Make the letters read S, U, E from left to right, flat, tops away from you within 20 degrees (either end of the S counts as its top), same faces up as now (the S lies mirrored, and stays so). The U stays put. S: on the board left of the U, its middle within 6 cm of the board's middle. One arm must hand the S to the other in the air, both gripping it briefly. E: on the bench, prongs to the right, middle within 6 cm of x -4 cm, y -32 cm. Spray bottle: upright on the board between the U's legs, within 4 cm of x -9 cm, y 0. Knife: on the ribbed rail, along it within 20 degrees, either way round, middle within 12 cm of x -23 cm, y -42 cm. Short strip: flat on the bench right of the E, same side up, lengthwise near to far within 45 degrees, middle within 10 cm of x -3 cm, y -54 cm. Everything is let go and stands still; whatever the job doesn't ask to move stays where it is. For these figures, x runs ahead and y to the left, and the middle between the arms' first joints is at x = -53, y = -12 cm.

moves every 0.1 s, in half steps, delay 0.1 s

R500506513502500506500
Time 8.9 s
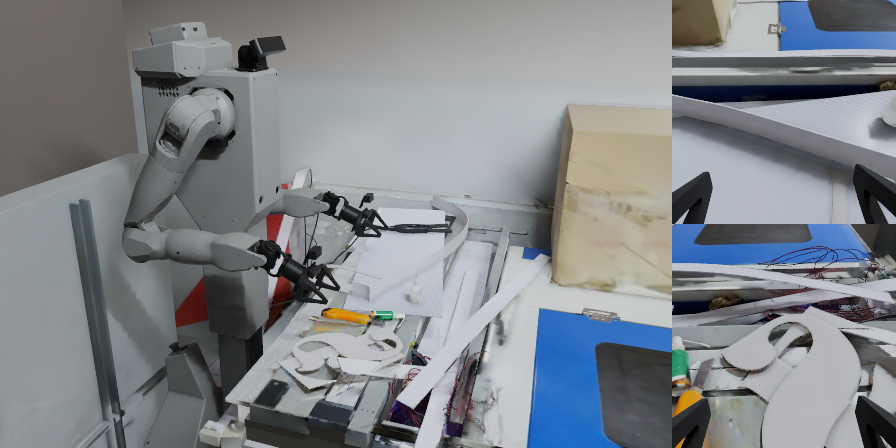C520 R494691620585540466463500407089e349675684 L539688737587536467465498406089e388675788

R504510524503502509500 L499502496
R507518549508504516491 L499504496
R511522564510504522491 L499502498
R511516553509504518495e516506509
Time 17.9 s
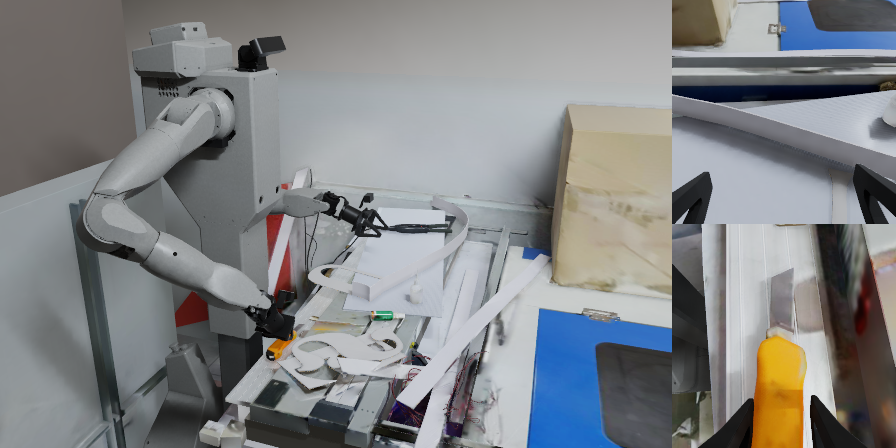C520 R460730632526577559591500459034e358627581 L539688737587536467465498406089e388675788

R499510504
R501504504
hold
hold
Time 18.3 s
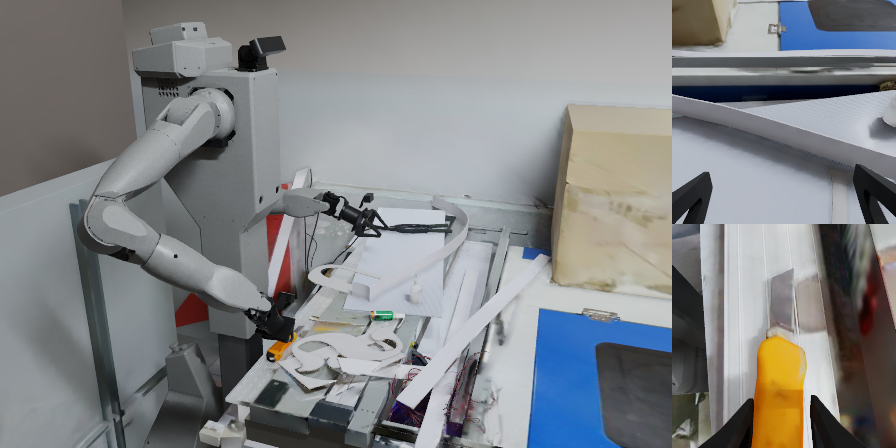C520 R460732632527577559591500459034e358628581 L539688737587536467465498406089e388675788

hold
hold
R499500503500498500523
R501500502500498500523
R500500500500500500520
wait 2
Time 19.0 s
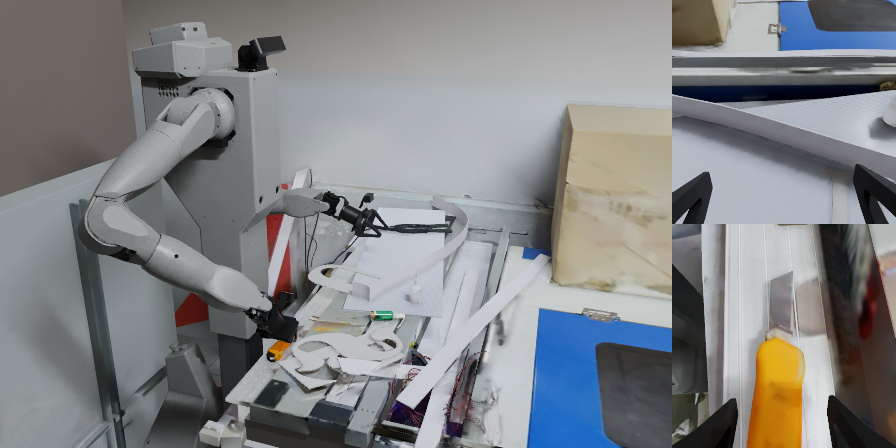C520 R461732632526576559591500460055e358628581 L539688737587536467465498406089e388675788

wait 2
R497486497
R497474492
R498446488
R500422483
R506410483
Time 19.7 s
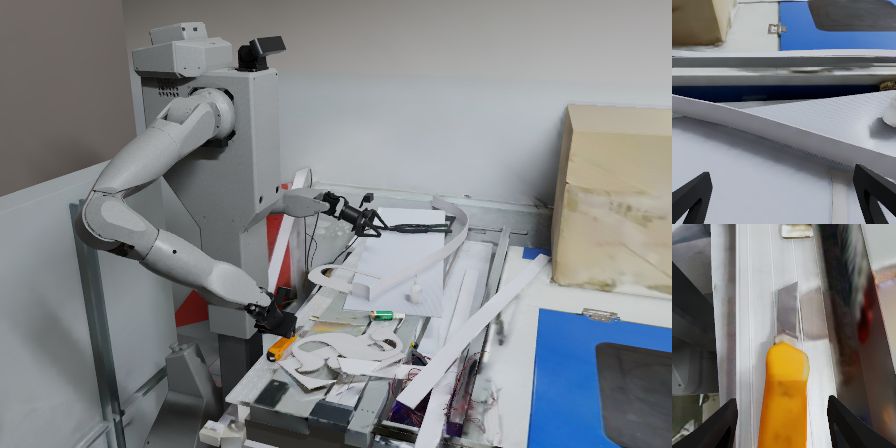C520 R460725632526576560591501459055e358623579 L539688737587536467465498406089e388675788

R508412486
R506436493
R504458499
R502480499
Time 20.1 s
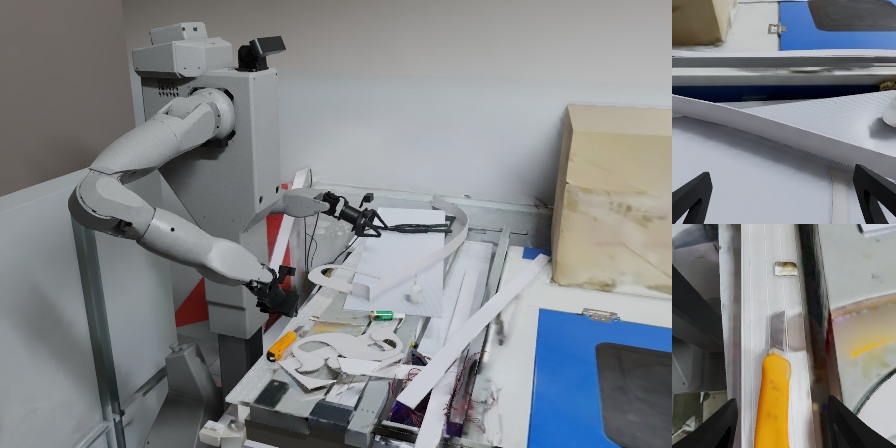C520 R462709631526576559592500460055e358611573 L539688737587536467465498406089e388675788

R500494500
hold
hold
R511498500499506503500
R520498503499510504500
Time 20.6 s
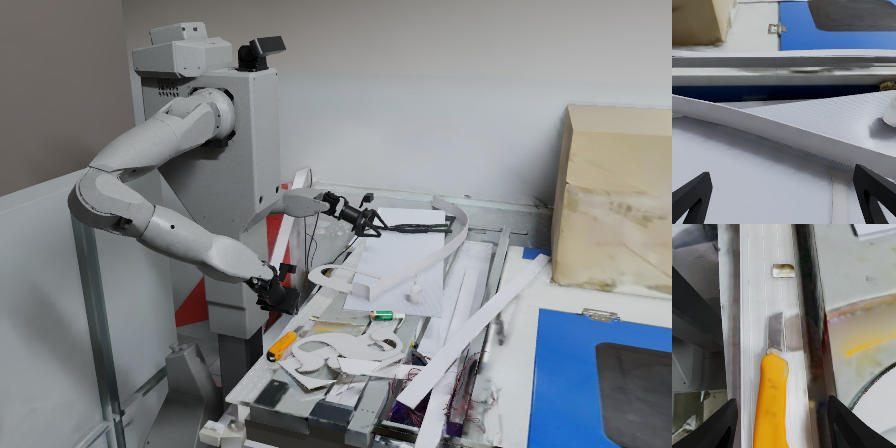C520 R462709630526577559591501459055e359610573 L539688737587536467465498406089e388675788

R542494510498518507500
R564490517499526509500
R580484522497532510500
R583484523497532510500
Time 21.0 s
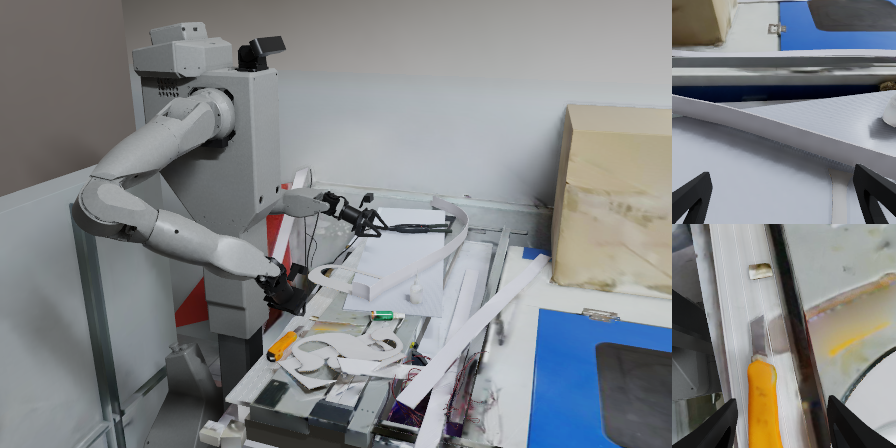C520 R469709631528581552584507446055e360617575 L539688737587536467465498406089e388675788

R556486518499520504500
R557486517499520504500
R562490513497528510500
R554488514498520505500
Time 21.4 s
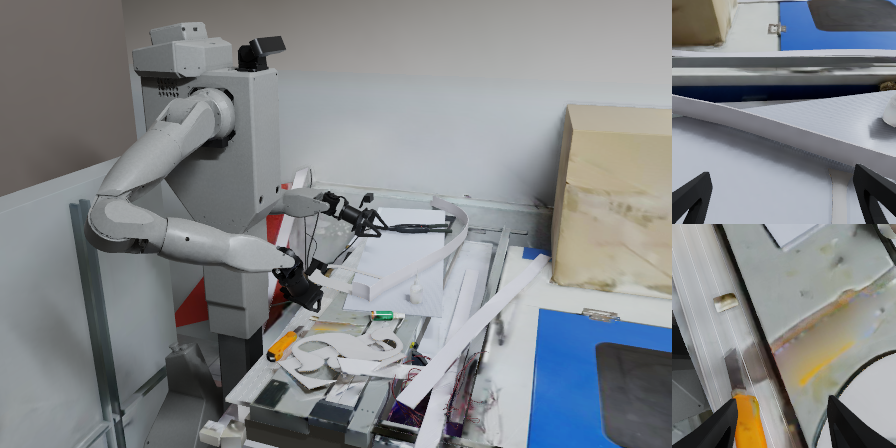C520 R480707634531584545572510431055e364629579 L539688737587536467465498406089e388675788

R559486521499520504500
R564490513497528510500
R554492512498520505500
R558486524501520504500
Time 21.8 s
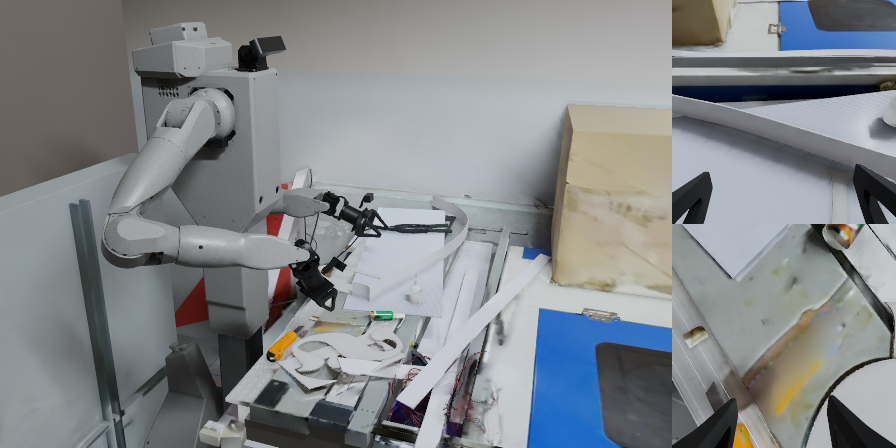C520 R491706636533587537558512420055e371640585 L539688737587536467465498406089e388675788

R562488513498528511500e582486474
R550490516500520506500e578460457
R566484512496524508500e607434437
R586478492490536512500e632426437
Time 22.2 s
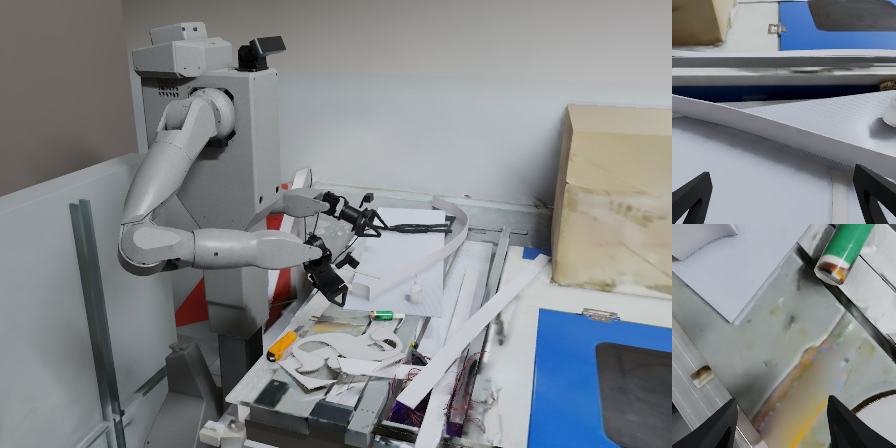C520 R498706642532588535549516415055e379645587 L539688737587536467465498406089e388675788

R579478490491534512500e621430445
R594478495489542517500e644438456
R605480502489550521500e660450471
R595482497488546519500e646450474
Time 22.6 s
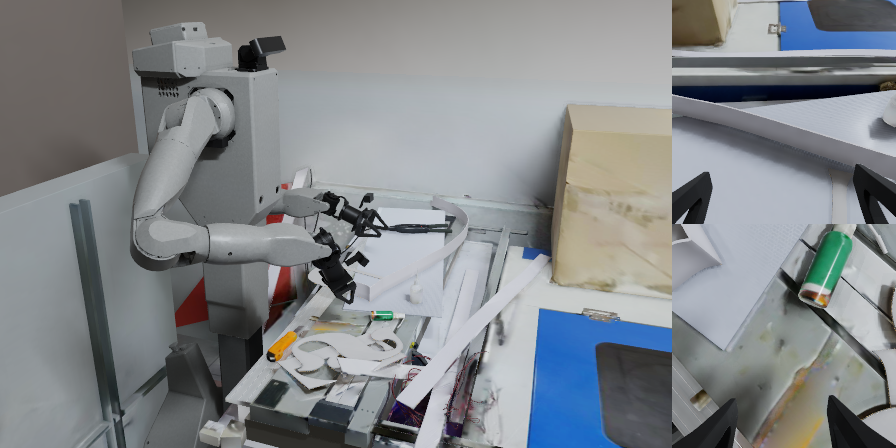C520 R505704642533589531541516410055e389640582 L539688737587536467465498406089e388675788

R606478499487550522500e652468491
R611476506487550524500e656478502
R606476510489548523500e650482509
R598476511489542521500e641480512
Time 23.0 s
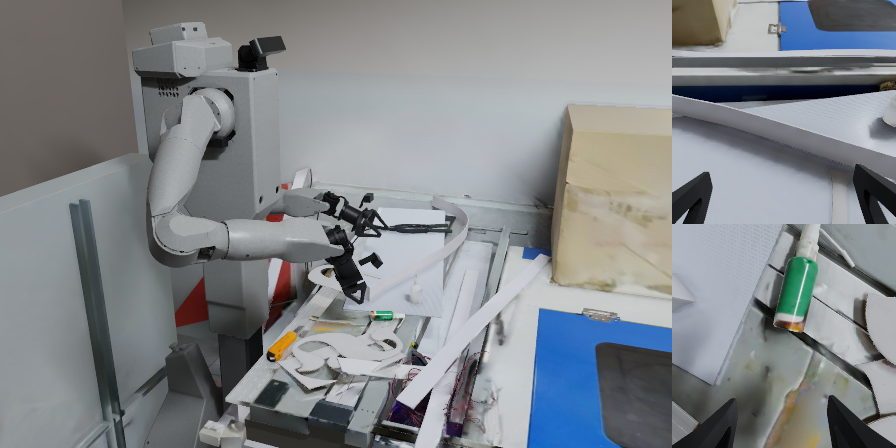C520 R514704642532592523524516404055e401638581 L539688737587536467465498406089e388675788

R587476511492536518500e626476512
R572476512492528514500e605474508
R558478508495522508500e585472505
R547480506497514503500e562470501
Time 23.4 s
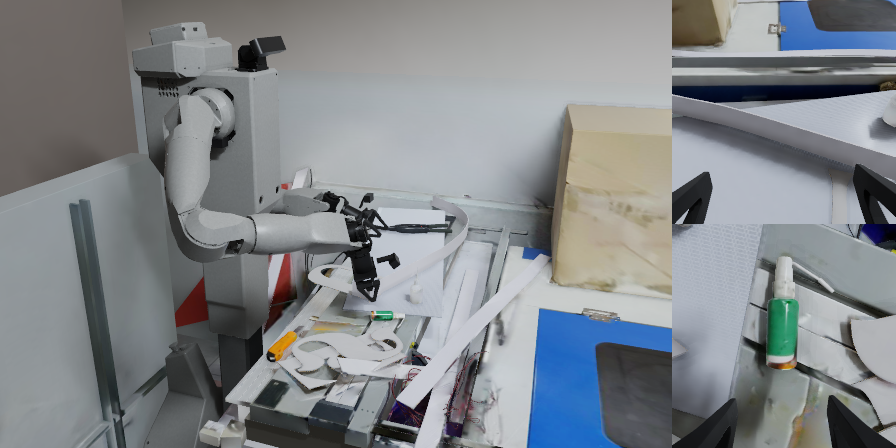C520 R524703644526596514505514401055e417635582 L539688737587536467465498406089e388675788

R535482502498508501500
R525488499498506501500
R517498500498508501500e530474495
R516500503498508501500e533464492
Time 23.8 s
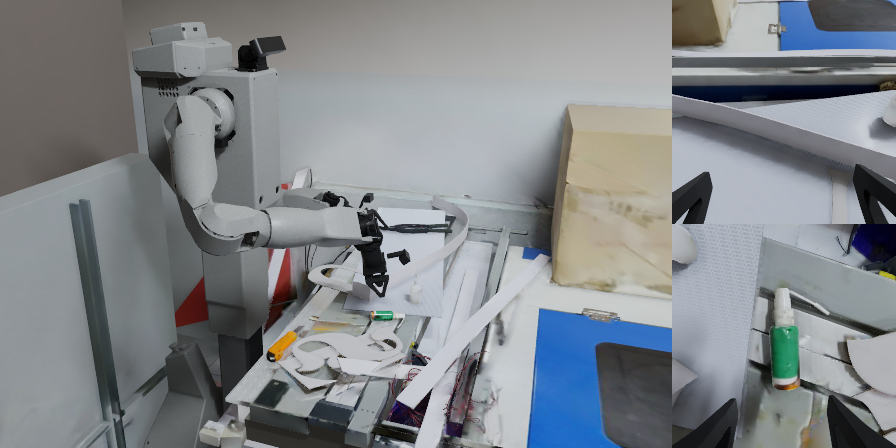C520 R529701645524596511498512401055e425632582 L539688737587536467465498406089e388675788

R518490502
R523476498
R513486495
hold
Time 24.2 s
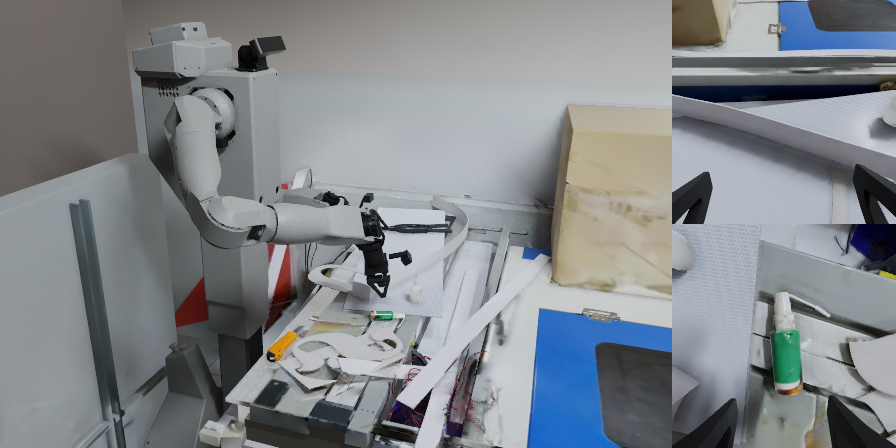C520 R531700645524596510496512401055e429628582 L539688737587536467465498406089e388675788

hold
hold
R504512501499498504500
R511524500500496506500
R521544505500492513500e550488516
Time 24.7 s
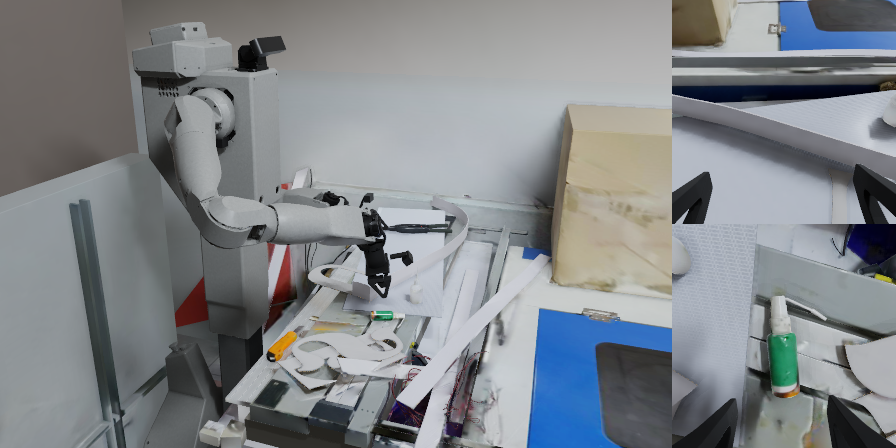C520 R532702644523597510495511401055e430628582 L539688737587536467465498406089e388675788

R527558509502488516500e568484524
R534556505500490517500
R538544505500494513500
R524536508501496508500
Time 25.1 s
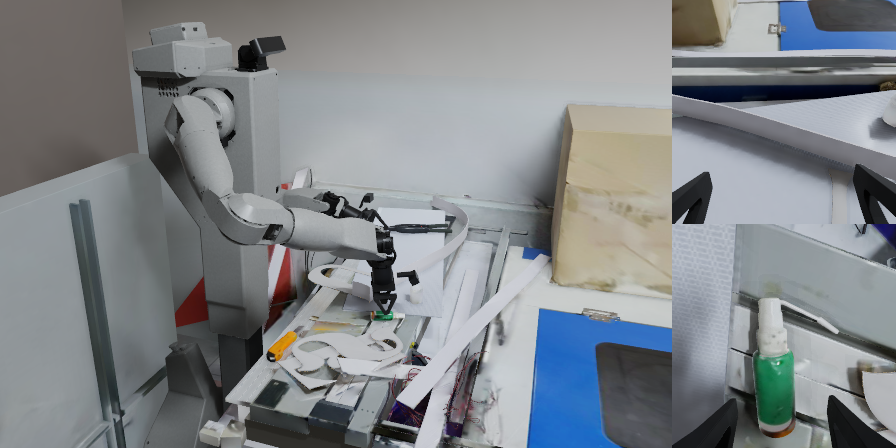C520 R534715644511599511500511401055e439627586 L539688737587536467465498406089e388675788

R510534511500498506500e535494519
R501526508e524488508
R503514503
R515494501
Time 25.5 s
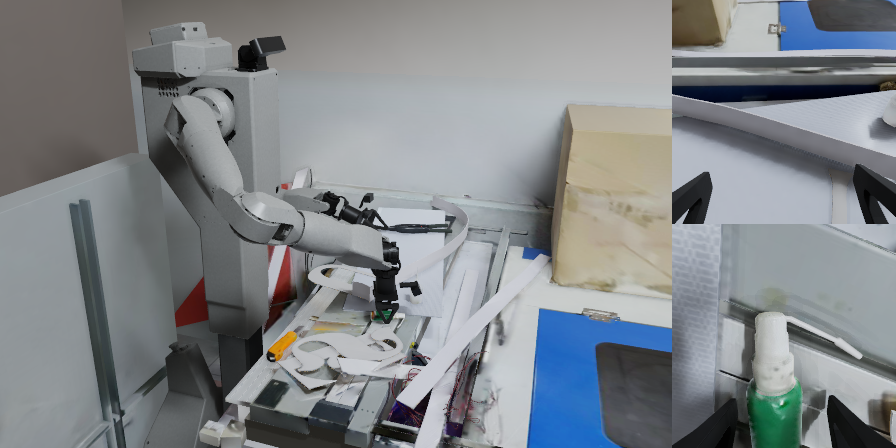C520 R534723646505599511502511401055e445628590 L539688737587536467465498406089e388675788

R513492500
R507496502500500500460
R507496502500500500460
R505496502500500500460
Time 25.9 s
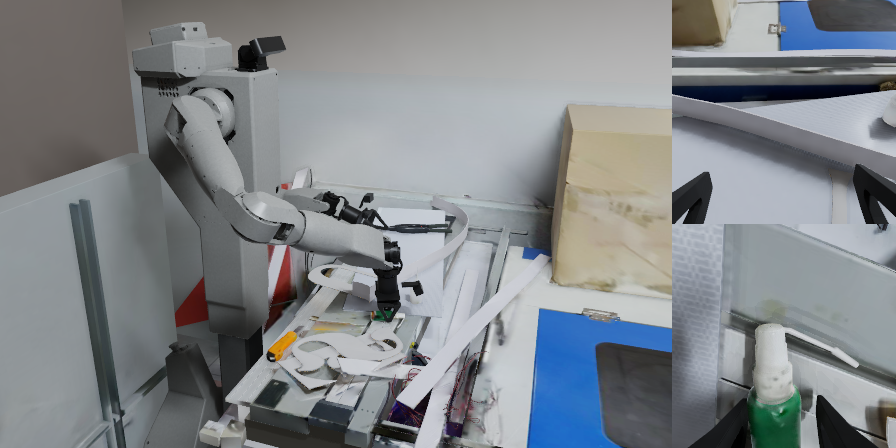C520 R535722646506599511501511401035e445628590 L539688737587536467465498406089e388675788

R503496501500500500472
R502498499500500500473
R502498499500500500473
hold
R499492498501500497490
R497486499
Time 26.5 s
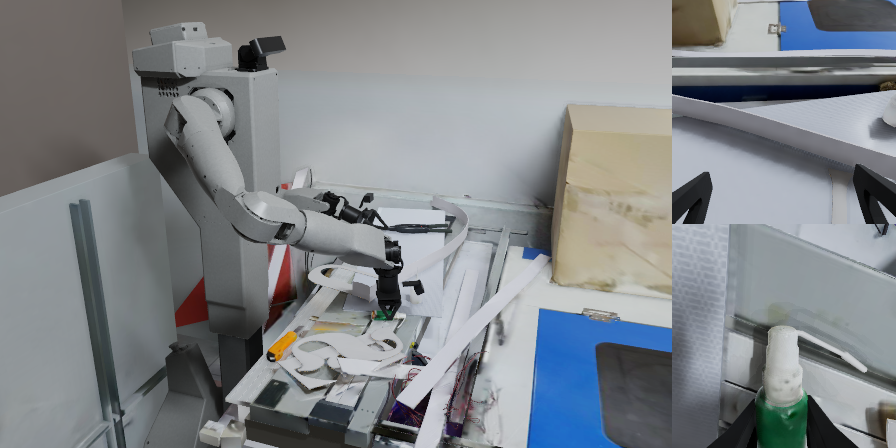C520 R536722646506599511501511401028e445627590 L539688737587536467465498406089e388675788

R495472491499502492490
R493458492500502487490
R491452486500502487490
R491454482498502488490
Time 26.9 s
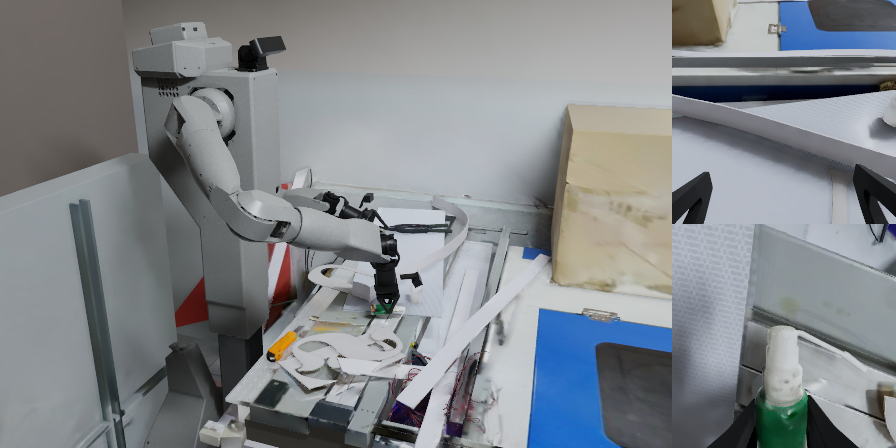C520 R535716647512599512501512401028e443626587 L539688737587536467465498406089e388675788

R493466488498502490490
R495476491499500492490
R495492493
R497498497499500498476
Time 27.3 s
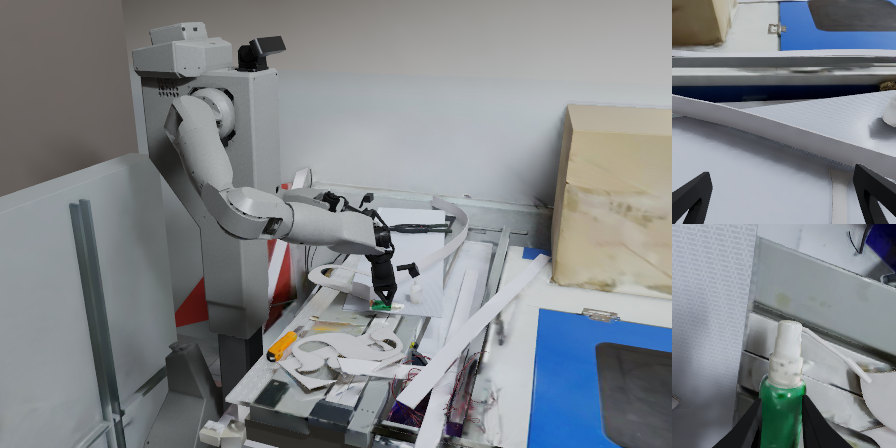C520 R534710646518598512501512401014e439623584 L539688737587536467465498406089e388675788

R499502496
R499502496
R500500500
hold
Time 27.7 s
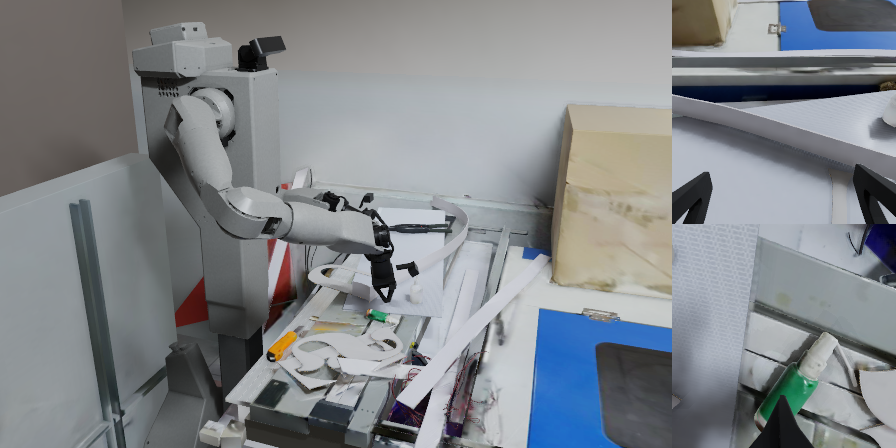C520 R534709646518598512501511401000e438623583 L539688737587536467465498406089e388675788

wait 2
R498500501502504499514
R497502499503508501507
R494506496503518503513
R493508492503526503506
R488512491505532502518
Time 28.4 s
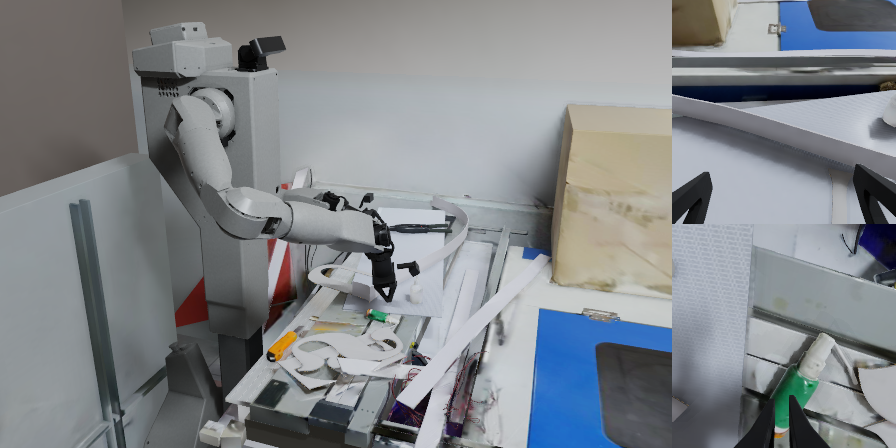C520 R535708645519597511493513401011e438623583 L539688737587536467465498406089e388675788

R486514490506534504514
R486514490506534504520
R486512492506534504514
R489510493505532502518
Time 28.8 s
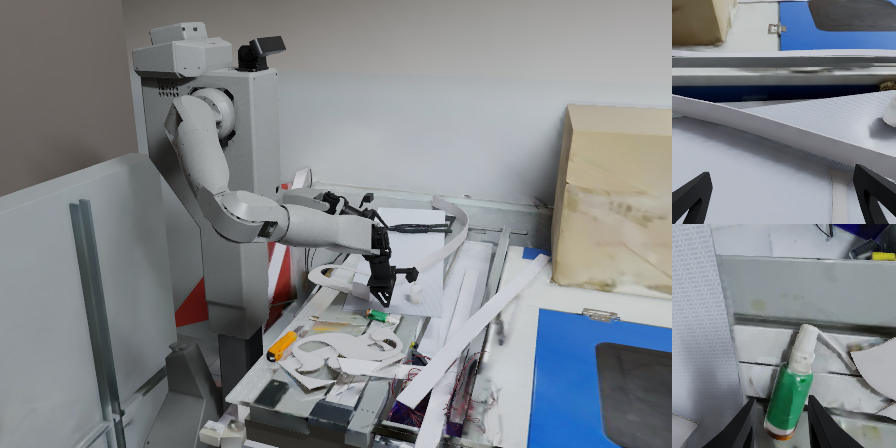C520 R534710643520597510469516406035e436625583 L539688737587536467465498406089e388675788

R489510493505530502512
R490510495503520503511
R490510497503514503505
R493506498503508501500
